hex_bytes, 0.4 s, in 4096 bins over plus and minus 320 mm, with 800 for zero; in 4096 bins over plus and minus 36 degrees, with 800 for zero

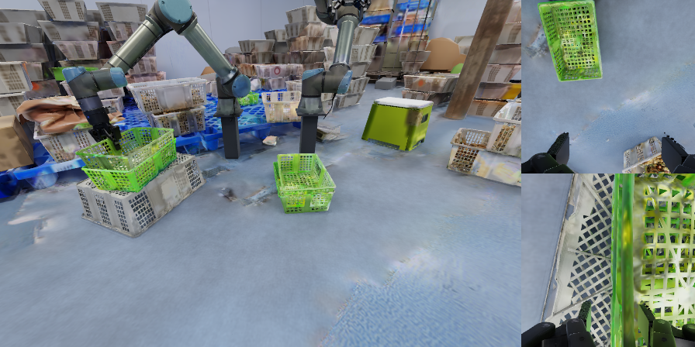R -656 350 897, 15 99 -4, 97 -15 -19, 48. L 327 -94 980, -2 89 -46, 100 -2 -8, 87. Camera 626, -1 48 88, 100 3 0

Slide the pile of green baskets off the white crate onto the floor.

804800818800800800721800800800800800800006
